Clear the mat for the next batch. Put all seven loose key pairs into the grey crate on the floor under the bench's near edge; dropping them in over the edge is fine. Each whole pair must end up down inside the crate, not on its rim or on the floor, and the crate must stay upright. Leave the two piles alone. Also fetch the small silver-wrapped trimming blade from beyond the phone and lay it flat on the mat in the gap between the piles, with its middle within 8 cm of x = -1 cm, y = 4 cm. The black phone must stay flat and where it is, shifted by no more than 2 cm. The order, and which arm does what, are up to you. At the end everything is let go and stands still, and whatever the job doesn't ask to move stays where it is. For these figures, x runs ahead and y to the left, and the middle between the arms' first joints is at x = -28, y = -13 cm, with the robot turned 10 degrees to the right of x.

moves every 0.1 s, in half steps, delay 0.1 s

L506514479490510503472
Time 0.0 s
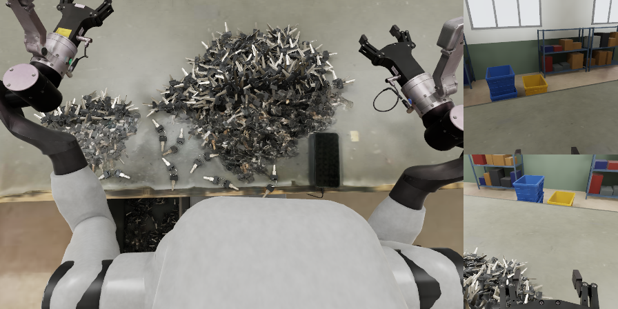C581 R585641343470525592595501531071e586666217 L421637365521522595597501478070e418660234

L512528455479520506471
L511538433473526511481
L514546421468530515495
L515556411466530519500
L518560403466532521500
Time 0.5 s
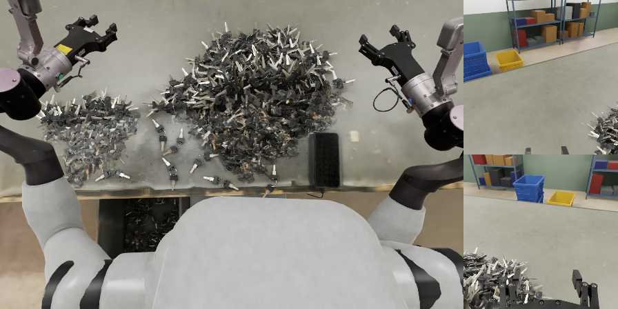C581 R585641343470525592595501531071e586666217 L426647347540547579589501454043e404651226

L520564399466534521500
L518566399468532523500
L520568397469532525500
L522568398469532527500e449418469
L520570399469532529500e454412481
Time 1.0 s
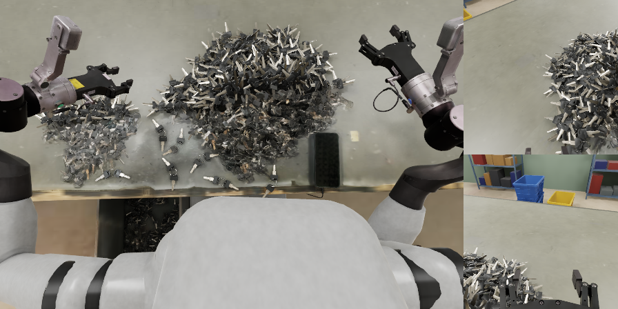C581 R585641343470525592595501531071e586666217 L432662324547572551573501431042e391636216

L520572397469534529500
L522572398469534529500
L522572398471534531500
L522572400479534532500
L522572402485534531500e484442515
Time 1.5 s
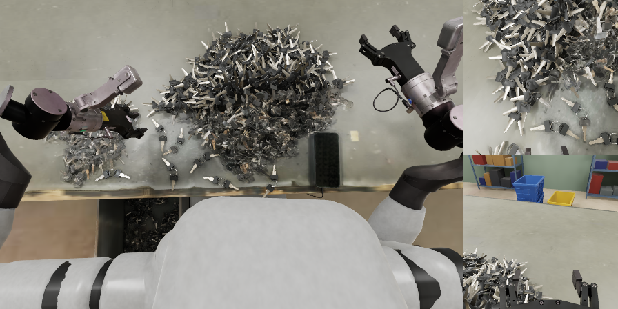C581 R585641343470525592595501531071e586666217 L438681297532593515547498412042e382617216

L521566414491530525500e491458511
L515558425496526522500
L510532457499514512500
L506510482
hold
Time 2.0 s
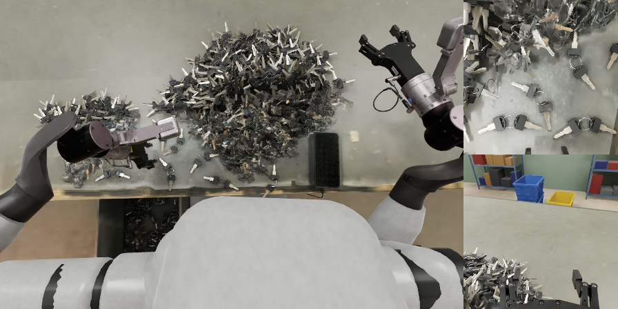C581 R585641343470525592595501531071e586666217 L441692282520598507531500405042e380611217

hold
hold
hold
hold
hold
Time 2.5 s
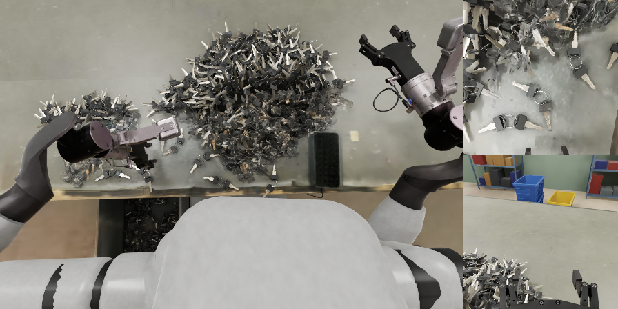C581 R585641343470525592595501531071e586666217 L441692282520598507531501405042e380611217

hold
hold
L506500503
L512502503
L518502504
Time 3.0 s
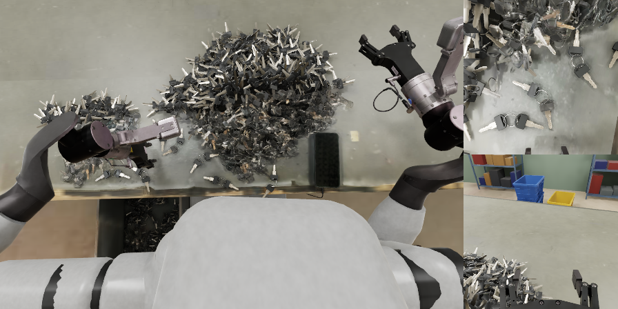C581 R585641343470525592595501531071e586666217 L441692283519598507531501405042e381613218

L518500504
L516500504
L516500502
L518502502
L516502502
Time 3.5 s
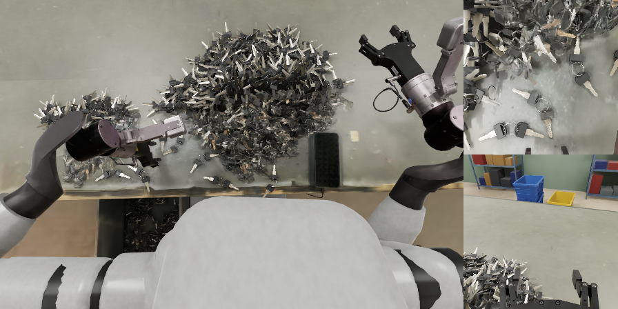C581 R585641343470525592595501531071e586666217 L444693284519598507532501405042e382617219

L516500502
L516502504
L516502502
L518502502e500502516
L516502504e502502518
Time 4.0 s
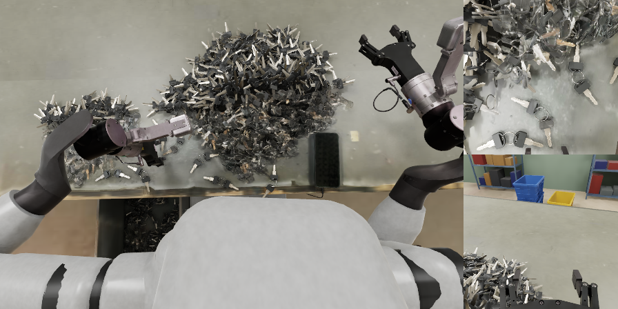C581 R585641343470525592595501531071e586666217 L448693284520598507532501405042e383621221

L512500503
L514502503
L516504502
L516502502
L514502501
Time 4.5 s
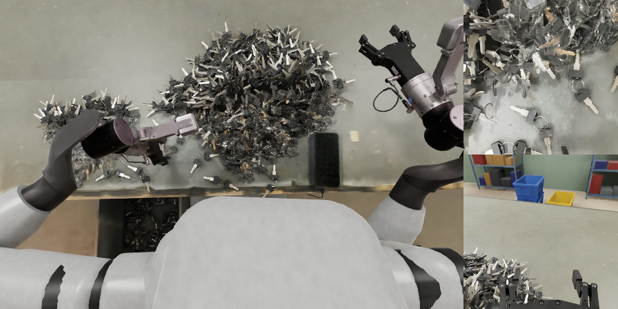C581 R585641343470525592595501531071e586666217 L451694285519598507531501405042e384623224

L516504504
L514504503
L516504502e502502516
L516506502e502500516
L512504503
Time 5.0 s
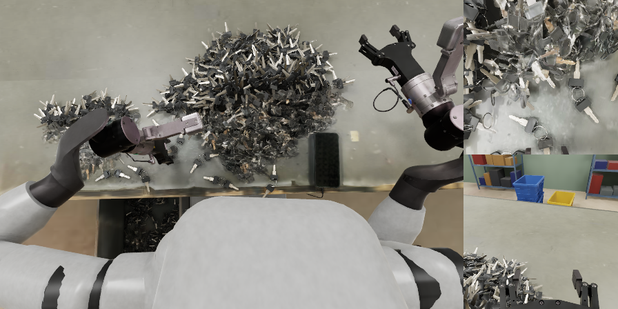C581 R585641343470525592595501531071e586666217 L454695286519598507531501405042e385625227

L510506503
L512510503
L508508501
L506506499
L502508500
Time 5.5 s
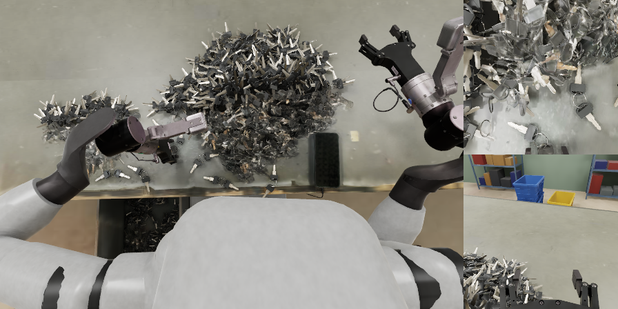C581 R585641343470525592595501531071e586666217 L456696287519598507531501405042e386627229

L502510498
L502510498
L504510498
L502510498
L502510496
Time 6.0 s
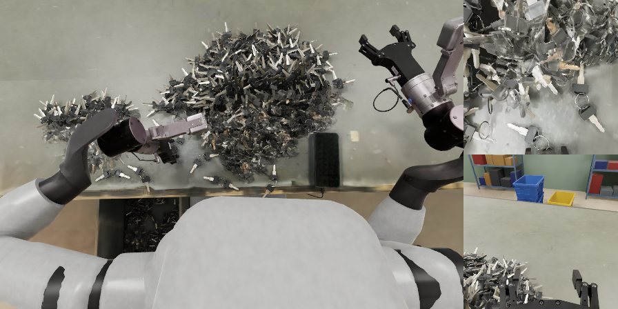C581 R585641343470525592595501531071e586666217 L456699287519598508531501405042e386628228

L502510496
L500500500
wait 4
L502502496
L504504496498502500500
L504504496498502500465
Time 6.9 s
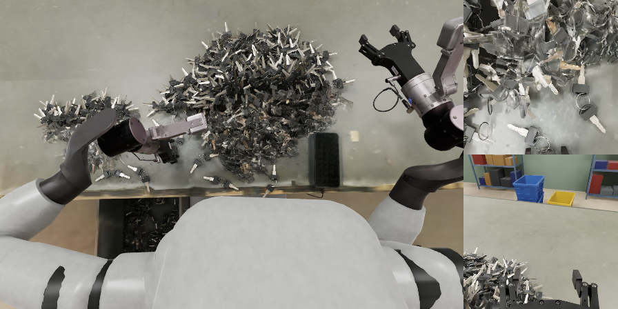C581 R585641343470525592595501531071e586666217 L456699287520598507531501405042e386628228

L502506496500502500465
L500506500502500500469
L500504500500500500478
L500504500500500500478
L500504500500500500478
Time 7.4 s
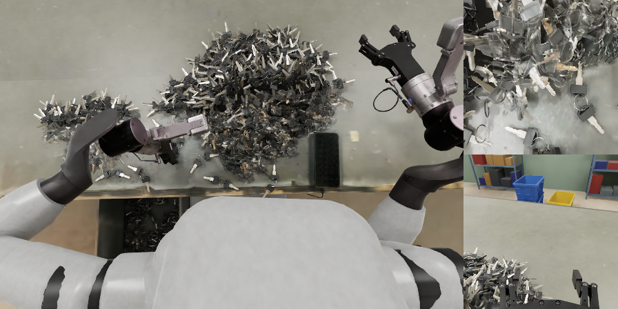C581 R585641343470525592595501531071e586666217 L456699286520598507530501405023e386626228

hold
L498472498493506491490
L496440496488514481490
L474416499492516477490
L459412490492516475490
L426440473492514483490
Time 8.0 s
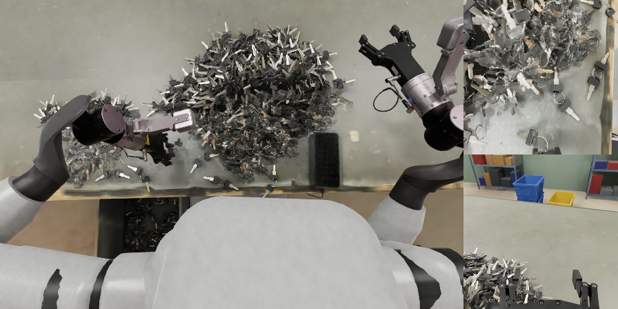C581 R585641343470525592595501531071e586666217 L454685283538592494516486402023e383613225

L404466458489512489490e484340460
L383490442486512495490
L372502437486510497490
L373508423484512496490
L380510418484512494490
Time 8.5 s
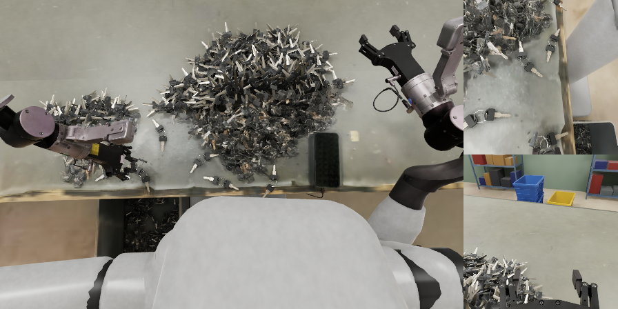C581 R585641343470525592595501531071e586666217 L431680270545587480503477403023e381583218

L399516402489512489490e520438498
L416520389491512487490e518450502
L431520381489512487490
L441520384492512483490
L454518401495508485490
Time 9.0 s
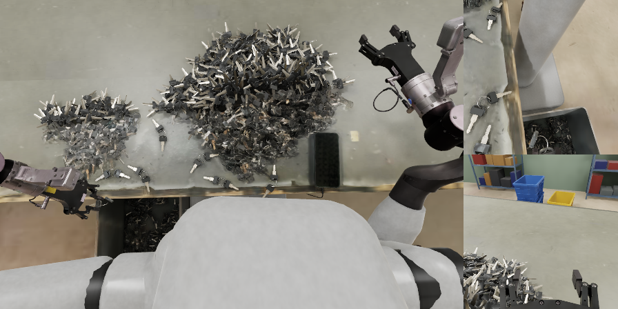C581 R585641343470525592595501531071e586666217 L407685241553578466484470406023e385570217

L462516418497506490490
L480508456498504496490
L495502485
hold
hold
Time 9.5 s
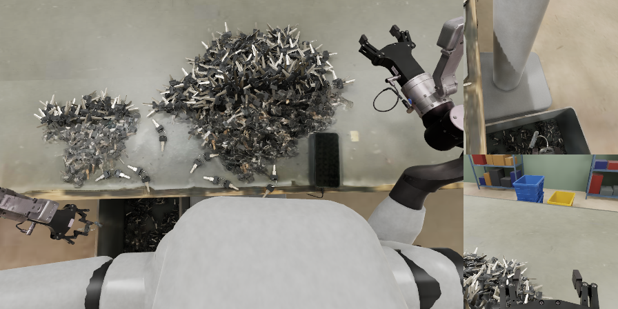C581 R585641343470525592595501531071e586666217 L402686230555575464480469407023e385570217

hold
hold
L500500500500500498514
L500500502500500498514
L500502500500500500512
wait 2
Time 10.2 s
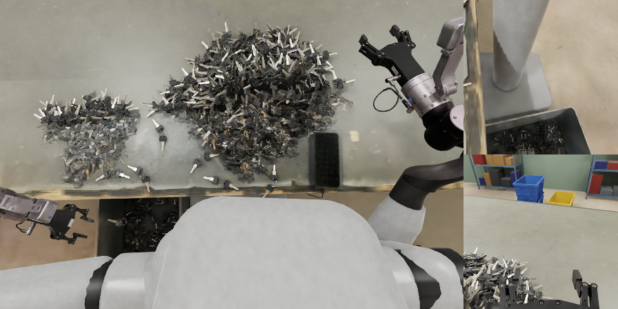C581 R585641343470525592595501531071e586666217 L402687231555575464480469407035e385570217

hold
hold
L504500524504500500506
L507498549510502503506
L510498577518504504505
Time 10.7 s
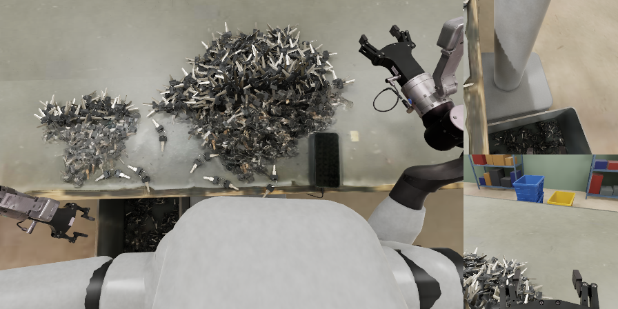C581 R585641343470525592595501531071e586666217 L403687235555576465480471406040e384571217

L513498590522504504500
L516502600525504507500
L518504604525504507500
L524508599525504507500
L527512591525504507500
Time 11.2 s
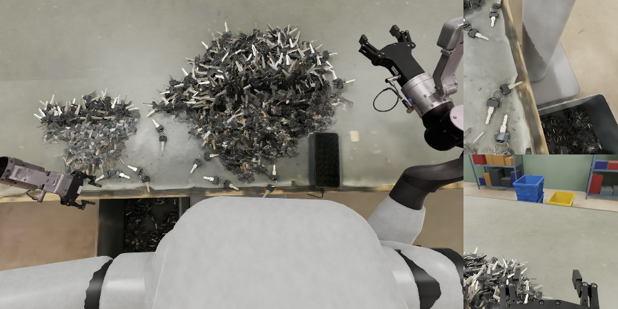C581 R585641343470525592595501531071e586666217 L406688256549584478479488403042e383575216

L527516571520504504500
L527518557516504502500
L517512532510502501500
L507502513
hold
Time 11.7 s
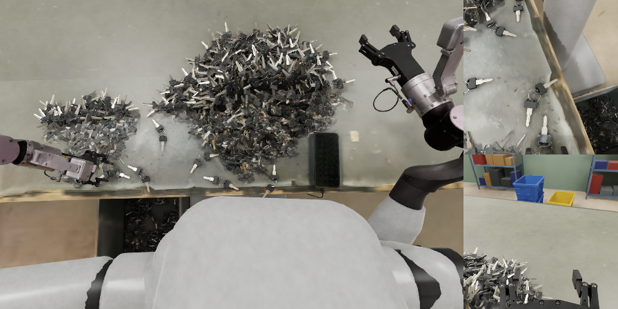C581 R585641343470525592595501531071e586666217 L411691270546588489477500403042e381581217

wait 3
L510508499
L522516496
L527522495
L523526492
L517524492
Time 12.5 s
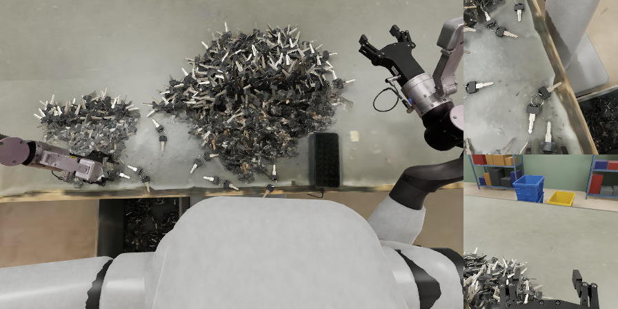C581 R585641343470525592595501531071e586666217 L414694270546588490476501403042e381583217

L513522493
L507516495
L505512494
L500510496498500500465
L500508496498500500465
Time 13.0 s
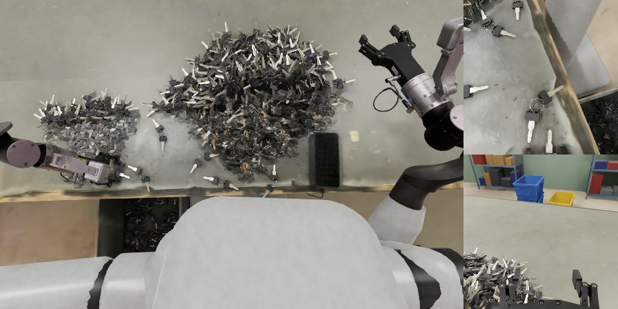C581 R585641343470525592595501531071e586666217 L417698269546588489476500403031e380586218

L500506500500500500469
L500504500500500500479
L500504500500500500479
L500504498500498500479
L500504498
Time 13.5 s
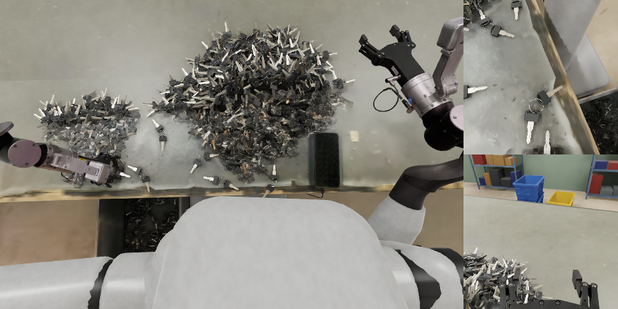C581 R585641343470525592595501531071e586666217 L417698269546588489476501403022e380586218

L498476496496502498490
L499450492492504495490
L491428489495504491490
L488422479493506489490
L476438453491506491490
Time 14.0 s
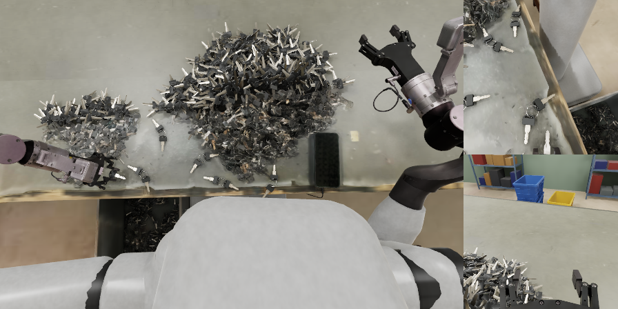C581 R585641343470525592595501531071e586666217 L416686265551584482473497404022e382580216

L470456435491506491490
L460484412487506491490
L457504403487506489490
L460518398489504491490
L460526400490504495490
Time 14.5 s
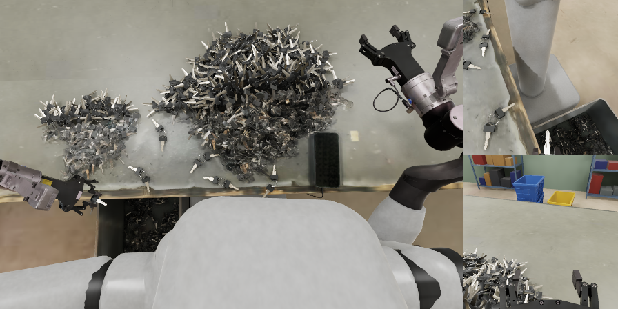C581 R585641343470525592595501531071e586666217 L409681248558577473466493406022e385571214

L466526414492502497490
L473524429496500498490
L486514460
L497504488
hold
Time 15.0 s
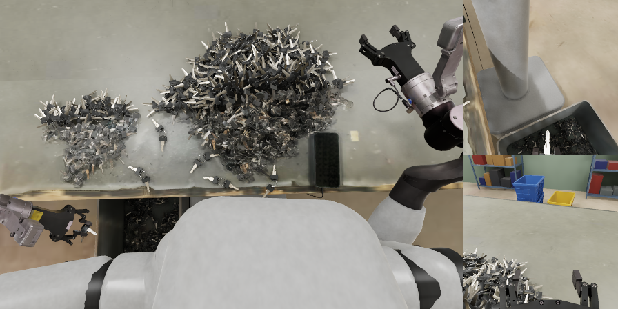C581 R585641343470525592595501531071e586666217 L402686231559575469464490407022e385571213

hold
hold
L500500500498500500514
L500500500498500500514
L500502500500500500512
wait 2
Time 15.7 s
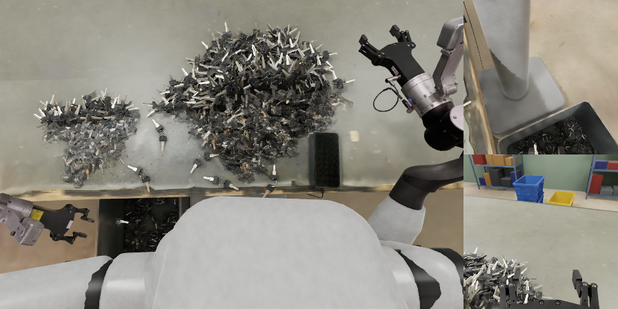C581 R585641343470525592595501531071e586666217 L403686231559575469464490407034e385571214

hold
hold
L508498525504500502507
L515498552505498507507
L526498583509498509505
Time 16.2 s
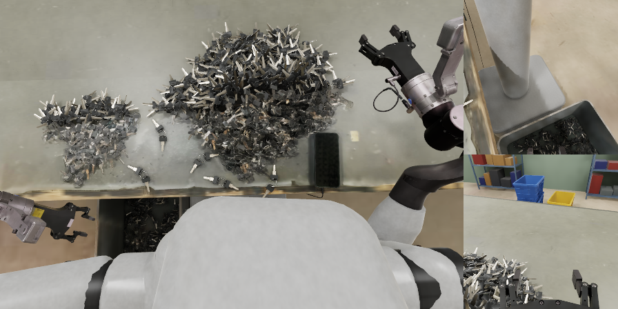C581 R585641343470525592595501531071e586666217 L404686236557577471466490407040e384572214

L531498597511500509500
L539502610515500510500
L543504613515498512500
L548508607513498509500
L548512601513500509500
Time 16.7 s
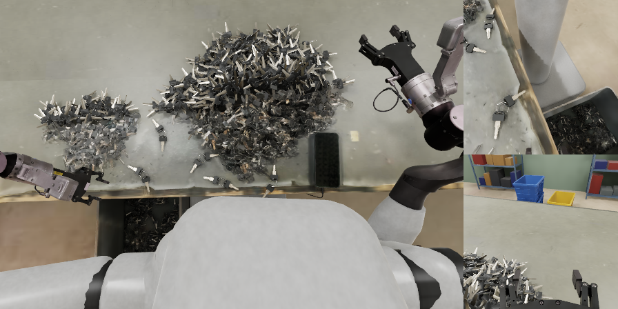C581 R585641343470525592595501531071e586666217 L412688262549585480469496405041e382579215

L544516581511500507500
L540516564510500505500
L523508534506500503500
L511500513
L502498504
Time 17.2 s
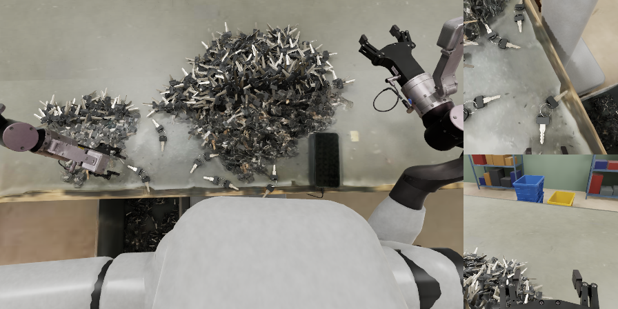C581 R585641343470525592595501531071e586666217 L419691274545588485469500405041e380590218

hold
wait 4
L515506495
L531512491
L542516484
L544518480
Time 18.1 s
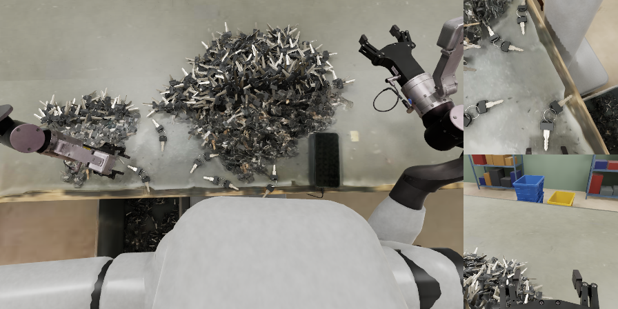C581 R585641343470525592595501531071e586666217 L423692274545589487469501405041e380590218

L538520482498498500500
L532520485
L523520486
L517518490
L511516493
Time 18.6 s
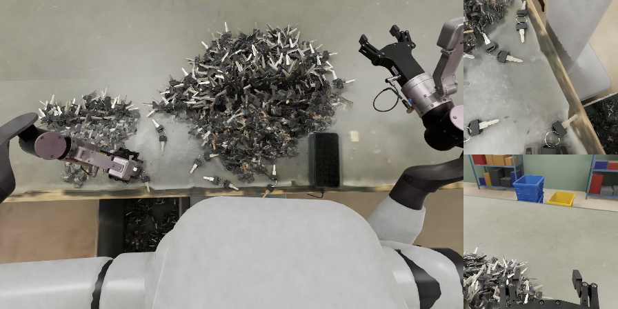C581 R585641343470525592595501531071e586666217 L431697271544589487470501404041e379592219

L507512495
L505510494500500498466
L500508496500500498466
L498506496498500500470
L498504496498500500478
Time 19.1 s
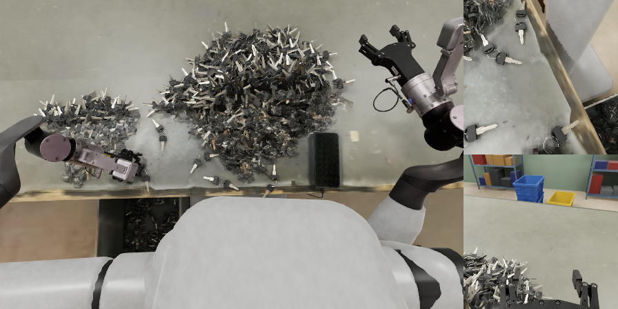C581 R585641343470525592595501531071e586666217 L432698271545588487470501405023e379594219

L500504496498500500478
L500504496498500500478
L500504496
L499472494496500498490
L497440494494500495490
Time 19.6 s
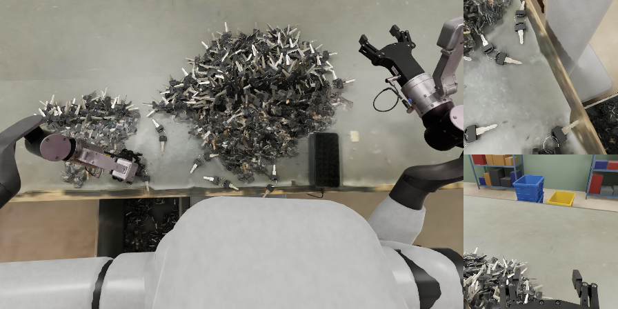C581 R585641343470525592595501531071e586666217 L432697270546587485470500405023e380592218

L480422494494502495490
L471418491495504493490
L442446474495504493490
L416476458493502493490
L412502419489500493490
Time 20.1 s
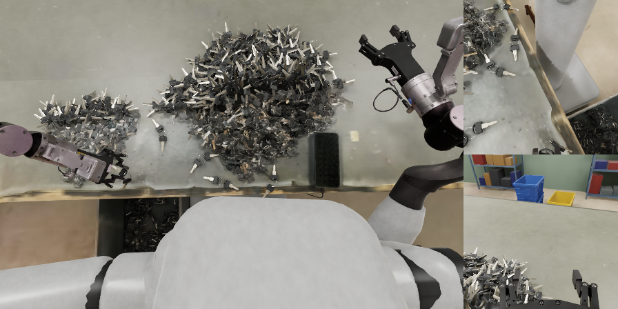C581 R585641343470525592595501531071e586666217 L422681265552583479466498406023e382579215

L420516396489502491490
L430522378487502493490
L436522375486500495490e510474499
L451518389488500495490
L459516404490500495490
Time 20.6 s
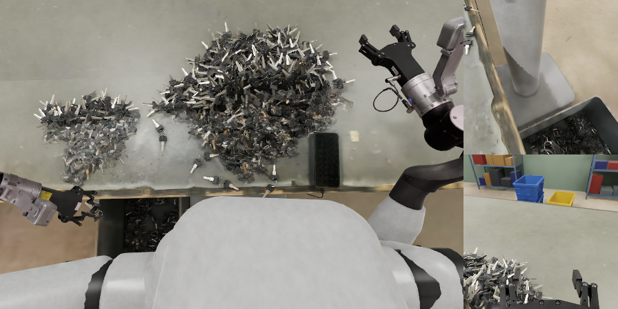C581 R585641343470525592595501531071e586666217 L407685240557577472463493407023e385571213

L479510448
L492504483
hold
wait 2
L500500500500500500514
L500500500500500500514
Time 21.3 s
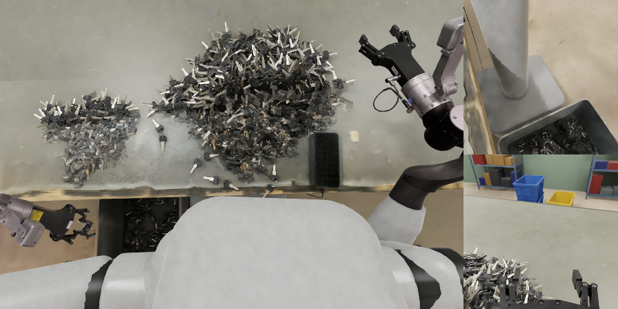C581 R585641343470525592595501531071e586666217 L402686231558575469463491407023e385571213

L500500500500500500512
hold
hold
hold
hold
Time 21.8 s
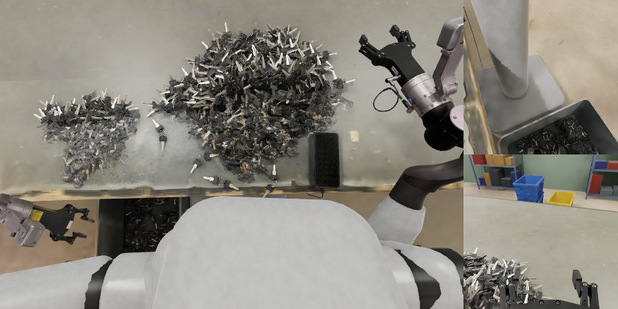C581 R585641343470525592595501531071e586666217 L402686231558575469463491407035e385571213

L504500502504506500506
L505500507506514499506
L511498515510520499505
L514498523516526502500
L521498534522528500500
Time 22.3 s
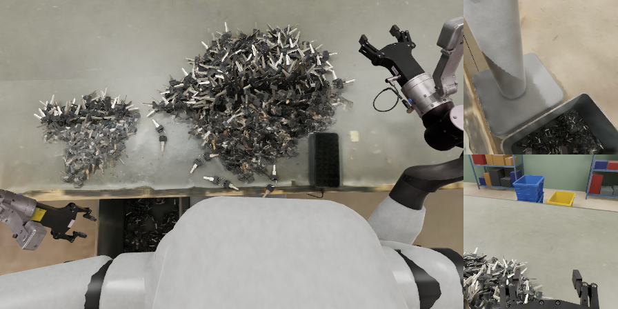C581 R585641343470525592595501531071e586666217 L404687233553578467451497413041e385572211

L524496539528530501500
L530496547534532499500e504510460
L535494552538530498500e505514454
L544494563545526494500
L548494567547524493500
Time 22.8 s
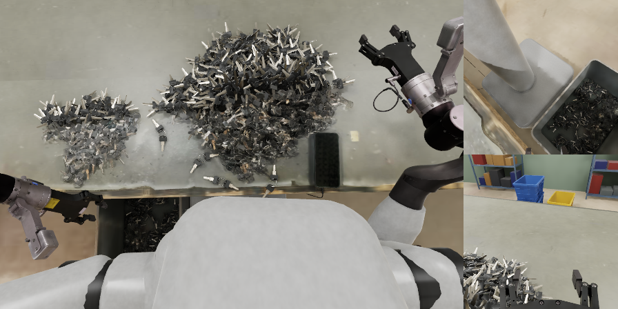C581 R585641343470525592595501531071e586666217 L412686245546586480429522433042e385575203

L551494573547520493500
L556492582547518493500
L565492591547520495500
L573494598549520497500
L582498603538526500500e477540548
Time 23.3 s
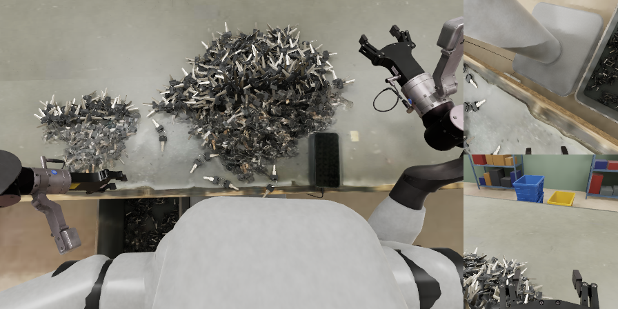C581 R585641343470525592595501531071e586666217 L426685267548587509421548463042e384583202

L586500605526532503500e470558583
L586510603511540507500
L579518600503544514500
L571516591498544518500
L561514578496544522500
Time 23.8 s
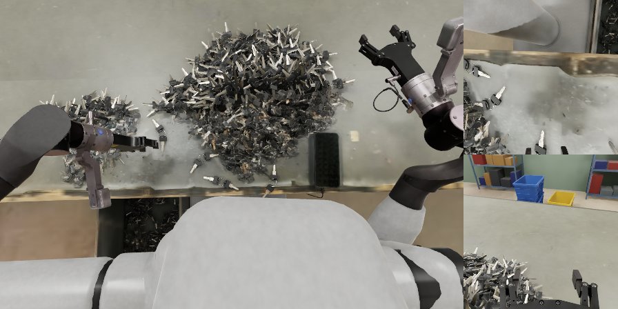C581 R585641343470525592595501531071e586666217 L445689290541591499409541496042e381601225

L540512558495538530500
L530506543497532534500
L516502522499530530500
L509498509502528524500
L502498502502524522500
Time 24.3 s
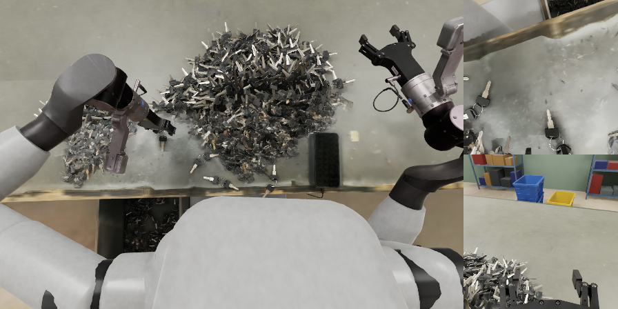C581 R585641343470525592595501531071e586666217 L450691299512599488404515524042e389612252

L502498502500524518500e519472548
L502498500492522521500e530460563
L494498503485520527500
L499498506490512515500
L497498508499504506500
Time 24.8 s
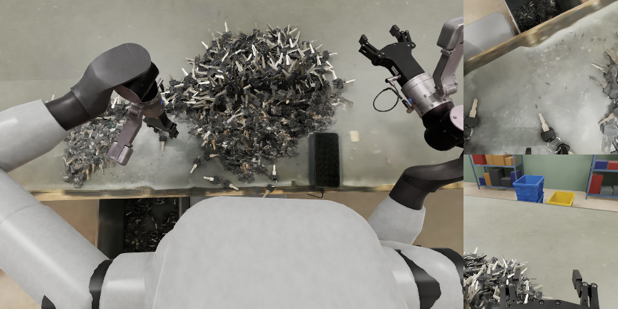C581 R585641343470525592595501531071e586666217 L451691298493598480408501540042e395607263

L496500502
L498500500
hold
L495508491
L490518483
L490524477
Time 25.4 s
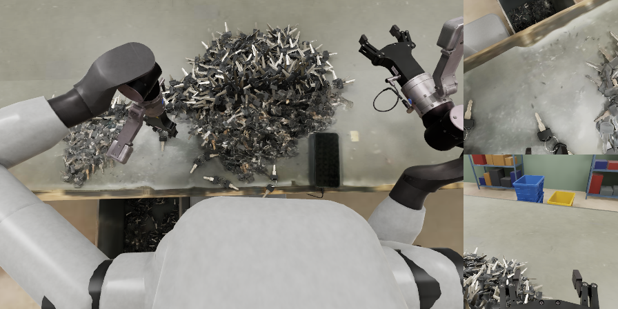C581 R585641343470525592595501531071e586666217 L450692298492598481408500540042e395606265

L492526479e495490493
L495522485e498482502
L491518491
L496514496
L499512494
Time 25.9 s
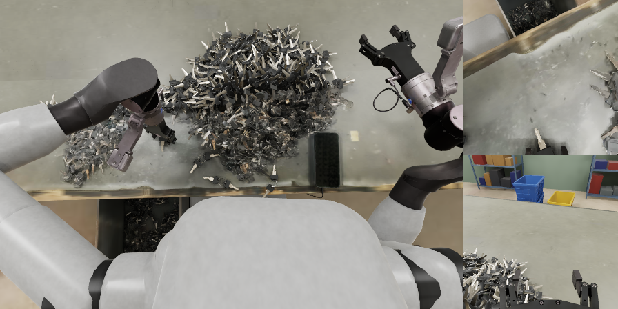C581 R585641343470525592595501531071e586666217 L448698294492598481408500540042e394605263

L500508498500500500465e505478511
L500506498500500500465e507470515
L498504498498500502469
L498504496498500502470
L498504496500500500470
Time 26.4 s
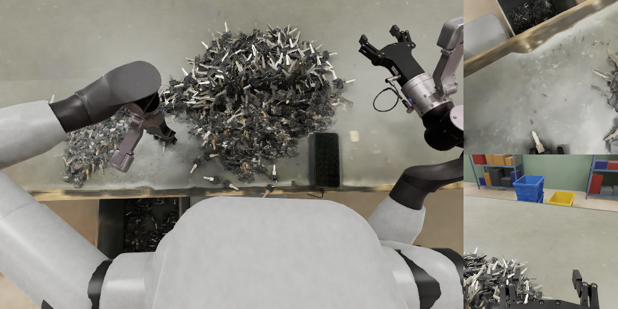C581 R585641343470525592595501531071e586666217 L448699294492598481408500540031e395602264

L498504496
L498504496
L499480494503482488490
L497458494506464477490
L485434490509456473490
